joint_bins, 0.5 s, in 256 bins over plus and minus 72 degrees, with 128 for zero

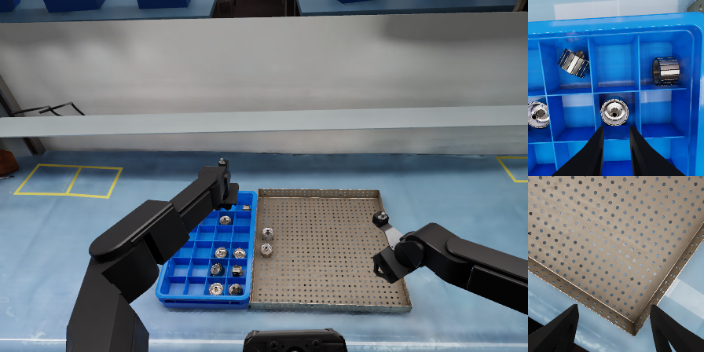R joints -67 61 84 -114 -77 -23 61, 414 -254 140, 29 16 -94, 50 -86 1, 60. L joints 70 -15 -76 47 73 25 -66, 653 159 94, 27 -1 -96, -9 -100 -1, 21. Camera -20 20 843, 73 2 -68, 0 -100 -3

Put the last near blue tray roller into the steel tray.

128 128 128 128 128 128 128 154 125 132 129 119 128 125 133 57
